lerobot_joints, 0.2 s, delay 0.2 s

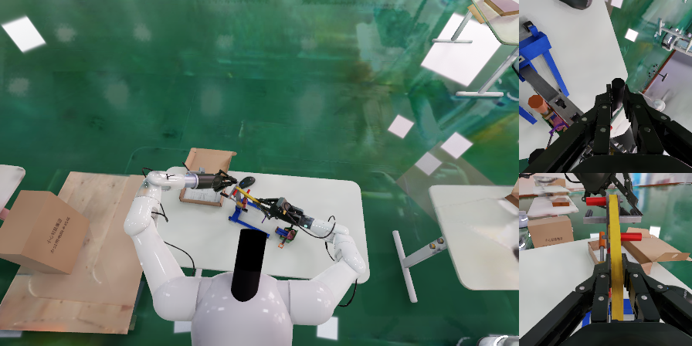R joints 74 -52 -60 38 -15 -69 -33, 492 -18 238, 42 90 -10, 91 -42 0, 12. L joints -111 53 75 -34 50 67 -125, 595 97 253, 39 -69 -61, 62 -30 73, 13. Camera -116 -36 1495, 52 0 -85, 3 -100 1
{"right_j1.pos": 73.7, "right_j2.pos": -52.4, "right_j3.pos": -59.8, "right_j4.pos": 38.3, "right_j5.pos": -15.1, "right_j6.pos": -68.7, "right_j7.pos": -33.2, "right_grip.pos": 13, "left_j1.pos": -111.3, "left_j2.pos": 53.2, "left_j3.pos": 74.7, "left_j4.pos": -34.2, "left_j5.pos": 49.8, "left_j6.pos": 66.5, "left_j7.pos": -124.9, "left_grip.pos": 14}

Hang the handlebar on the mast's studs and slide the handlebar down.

{"right_j1.pos": 73.7, "right_j2.pos": -52.4, "right_j3.pos": -59.8, "right_j4.pos": 38.3, "right_j5.pos": -15.1, "right_j6.pos": -68.7, "right_j7.pos": -33.2, "right_grip.pos": 4, "left_j1.pos": -111.6, "left_j2.pos": 52.6, "left_j3.pos": 75.5, "left_j4.pos": -36.4, "left_j5.pos": 50.6, "left_j6.pos": 65.3, "left_j7.pos": -127.1, "left_grip.pos": 0}
